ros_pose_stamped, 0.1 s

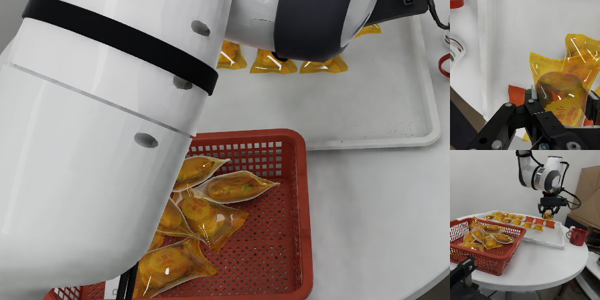R 783 -148 116, 39 2 -92, -31 95 -11, 49. Camera -97 -209 855, 61 21 -76, 19 -97 -12
pose: {position: {x: 0.7828, y: -0.1484, z: 0.1160}, orientation: {x: -0.163, y: 0.966, z: -0.023, w: 0.197}}
gripper: {position: 0.0490}

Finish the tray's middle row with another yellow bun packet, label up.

pose: {position: {x: 0.8445, y: -0.1648, z: 0.0542}, orientation: {x: -0.059, y: 0.969, z: -0.020, w: 0.238}}
gripper: {position: 0.0087}
